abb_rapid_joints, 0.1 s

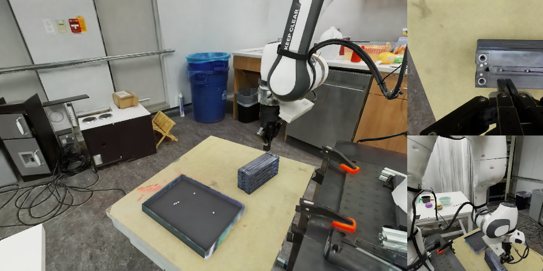R joints -24 27 1 -148 -12 176 1, 391 -153 1, 1 -2 -100, 21 98 -1, 5. Camera 180 489 398, 54 -70 -47, -81 -59 -4
MoveAbsJ [-24.0,26.5,0.5,-148.3,-12.3,175.5,1.3], vmax, fine, tool0;
g_MoveTo 4.7;

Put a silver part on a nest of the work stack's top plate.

MoveAbsJ [-25.1,29.3,1.2,-147.4,-11.7,176.6,2.0], vmax, fine, tool0;
g_MoveTo 0.0;
